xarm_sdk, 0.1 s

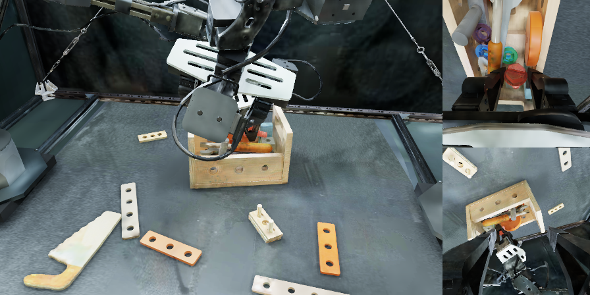R -52 -9 236, 40 19 -90, 8 97 24, 60. L 167 -45 83, 6 -26 -96, 97 23 -1, 32. Camera -495 -67 480, 83 11 -55, 13 -99 0
right.set_servo_cartesian([-52.4, -9.3, 235.6, 165.1, 22.1, 169.8])
right.set_gripper_position(846)
left.set_servo_cartesian([167.3, -45.1, 82.7, -179.6, 15.5, 103.5])
left.set_gripper_position(442)

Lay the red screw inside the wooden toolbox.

right.set_servo_cartesian([-52.4, -9.3, 235.5, 165.2, 22.1, 169.8])
right.set_gripper_position(848)
left.set_servo_cartesian([167.1, -45.2, 82.8, -179.6, 15.6, 103.5])
left.set_gripper_position(209)
